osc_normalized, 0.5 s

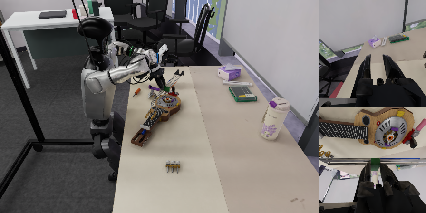R 289 22 169, 42 -20 -89, 41 91 -1, 20. L 375 332 178, 97 20 -14, 15 -94 -30, 28. Camera 257 -963 768, 1 81 -59, 100 -2 0

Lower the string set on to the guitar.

[-0.158, -0.169, -0.161, -0.010, -0.030, -0.032, 0.86, 0.000, 0.000, 0.000, 0.000, 0.000, 0.000, 0.31]
